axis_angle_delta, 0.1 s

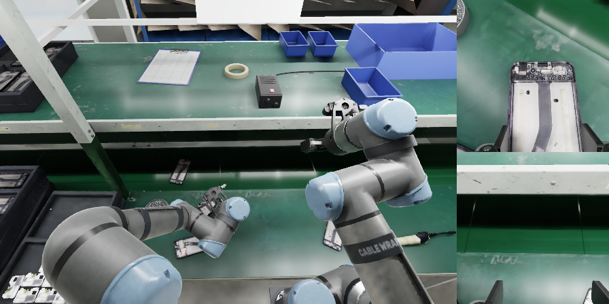R 371 -328 446, 52 3 -85, 1 -100 -2, 88. L 357 21 57, 39 30 -87, 61 -79 0, 74. Camera -99 -36 975, 66 -1 -75, -2 -100 0

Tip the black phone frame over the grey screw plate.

left position: -0.7 10.1 0.4; rotation: -0.20 0.18 0.96 18.1; gripper: 6.2
